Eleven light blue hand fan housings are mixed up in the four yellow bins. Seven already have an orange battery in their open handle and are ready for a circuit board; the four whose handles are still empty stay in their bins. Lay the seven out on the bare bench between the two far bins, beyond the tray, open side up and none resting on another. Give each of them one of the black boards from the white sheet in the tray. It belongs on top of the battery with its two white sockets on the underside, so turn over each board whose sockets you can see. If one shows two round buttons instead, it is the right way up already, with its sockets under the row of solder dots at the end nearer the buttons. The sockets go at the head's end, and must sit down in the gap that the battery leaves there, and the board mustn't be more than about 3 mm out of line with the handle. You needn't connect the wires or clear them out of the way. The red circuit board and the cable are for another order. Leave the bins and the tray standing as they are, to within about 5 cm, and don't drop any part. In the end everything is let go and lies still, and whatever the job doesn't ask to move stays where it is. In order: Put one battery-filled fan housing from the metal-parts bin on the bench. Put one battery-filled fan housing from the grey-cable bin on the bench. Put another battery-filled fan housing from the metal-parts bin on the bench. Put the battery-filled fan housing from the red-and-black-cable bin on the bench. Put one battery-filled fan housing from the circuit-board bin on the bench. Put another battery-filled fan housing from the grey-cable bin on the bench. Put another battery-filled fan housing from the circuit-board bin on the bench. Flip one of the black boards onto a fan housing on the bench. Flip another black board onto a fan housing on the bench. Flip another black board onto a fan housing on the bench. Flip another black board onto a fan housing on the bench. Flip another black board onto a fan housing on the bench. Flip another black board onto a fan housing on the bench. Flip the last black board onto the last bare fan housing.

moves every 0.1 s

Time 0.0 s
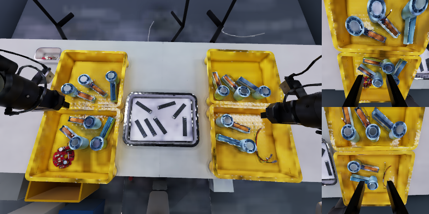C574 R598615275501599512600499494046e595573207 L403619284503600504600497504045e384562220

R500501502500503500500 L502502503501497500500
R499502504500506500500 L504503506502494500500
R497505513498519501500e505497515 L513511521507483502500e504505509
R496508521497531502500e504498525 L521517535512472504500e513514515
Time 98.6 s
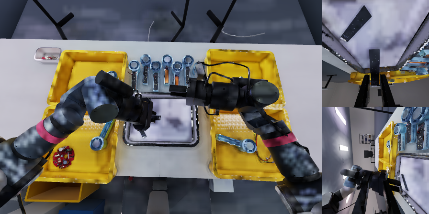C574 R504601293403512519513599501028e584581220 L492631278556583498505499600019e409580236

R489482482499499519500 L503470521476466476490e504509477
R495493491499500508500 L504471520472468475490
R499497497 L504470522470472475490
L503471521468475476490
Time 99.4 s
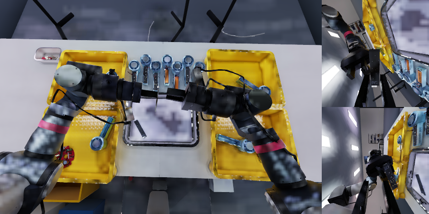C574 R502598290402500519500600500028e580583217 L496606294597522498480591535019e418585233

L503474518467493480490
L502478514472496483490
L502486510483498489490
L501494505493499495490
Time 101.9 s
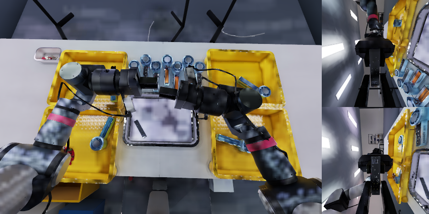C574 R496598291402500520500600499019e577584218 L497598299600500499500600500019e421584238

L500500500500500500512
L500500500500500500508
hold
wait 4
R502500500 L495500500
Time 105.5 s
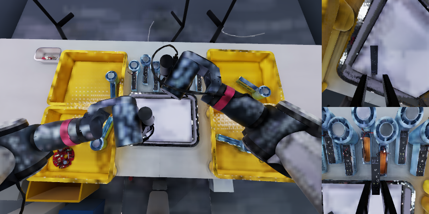C574 R513640315500595530600501499019e564573257 L477646264500600500585500552029e414578247

hold
hold
R501502503
R503504505
R507509510
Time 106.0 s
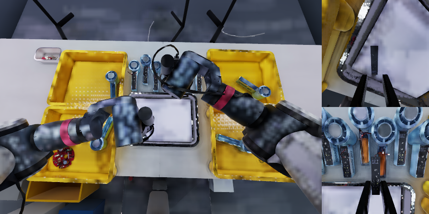C574 R514642316500595530600501498019e564573257 L476646264500600500585500552029e414578247

R511514515501500500490
R512514515
R509511513501501499490
R504506508
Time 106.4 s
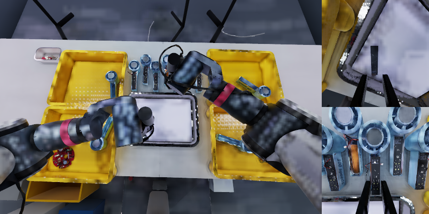C574 R519647322502595531600500496019e564573258 L476646264500600500585500553029e414578247

R500503504
R498501502
R498499500
R497499500
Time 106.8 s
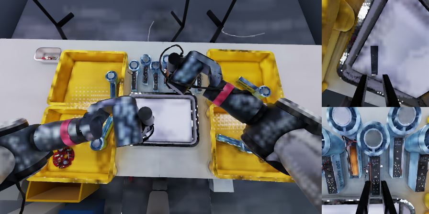C574 R520647322502595532600500496019e563573258 L476646264500600500585500553029e414578247

R497500500
hold
R498499500
R498499500
R497499500
R498500500
R498500500
R498500500
R498500500
R498499500
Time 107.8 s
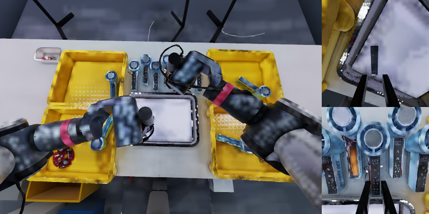C574 R520647322502595531600500496019e563573258 L476646264500600500585500553029e414578247

R498499500
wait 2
R498500500 L500504499
R498501500 L500507498
R498501500 L500515498
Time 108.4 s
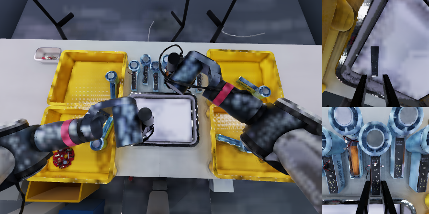C574 R519647322501595531600500496019e563573258 L476649264500600500585500553029e414578246

R499502501 L501522498
R499501501 L500518498
R499501500 L500511498
L500505499
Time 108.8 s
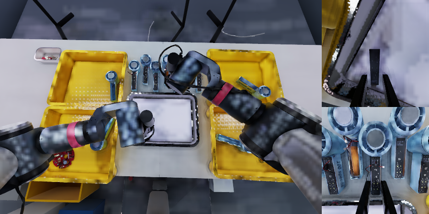C574 R519648323501595531600500496019e562573258 L476655264500600500585500553029e416579245

L500503498
R500500500500500500514 L501502499500501500471
R500500500500500500509 L500501499500501500471
R500500500500500500506 L499501499500500500483
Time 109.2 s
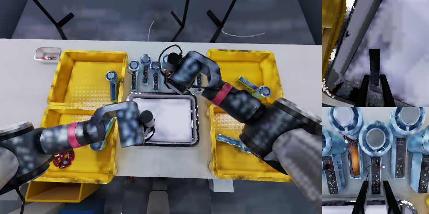C574 R519648323501595531600500496028e562573258 L477655264500600500585500552019e416579245

L500501499500500500483
L499501499500500500483
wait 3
R500497500 L500500499
R500493499
R499484496500500503500 L500492499500499500490
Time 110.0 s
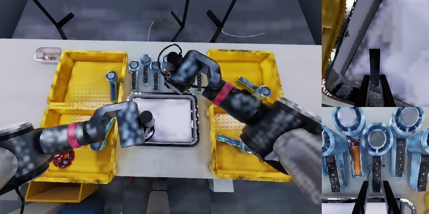C574 R518645322500595531600501497028e564573258 L476655264500600500585500552019e415579245

R499478494500500505500 L500484500499498499490
R496473486499500517500 L504479506499489493490
R492469478498500528500 L506478511499480488490
R492463471498500537500 L509476515496471482490
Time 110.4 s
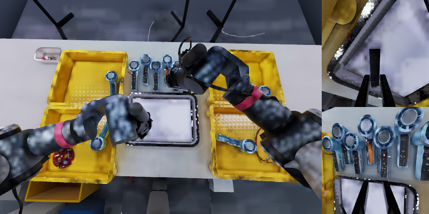C574 R514633315469590530594533498028e577573250 L478646267513599499571491570019e411578242

R487457466498499545500 L511473519493464477490
R489456465498499547500e535506441 L511471522489461476490
R490458466498499545500e518509444 L511470521486461476490
R496476480498501526500 L505482514492478486490
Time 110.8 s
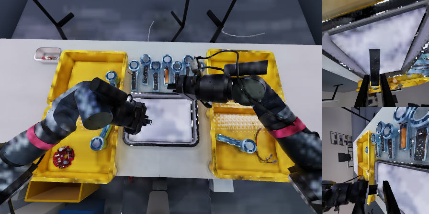C574 R508615302420554526556583500028e589576228 L483635274545589499522490597019e405579233

R494475480498501527500 L506482513489480486490
R487459471500498540500 L511474517481470478490e507508483
R491467472497499537500 L510470523475467476490e512510485
R493473480498500529500 L511471521472469475490
